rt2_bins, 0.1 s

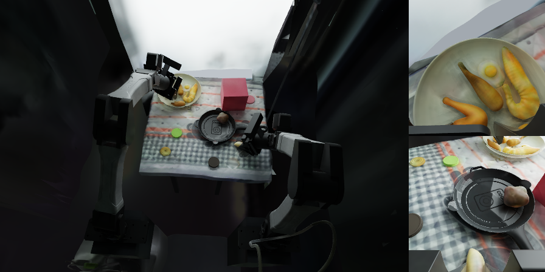R 337 -172 12, 35 74 -58, 91 -42 1, 22. L 568 143 21, 54 -34 -77, -53 -85 0, 57. Camera -102 -26 849, 49 1 -87, 5 -100 2

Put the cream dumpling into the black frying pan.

0 130 131 141 128 131 128 255 128 128 128 128 128 128 59
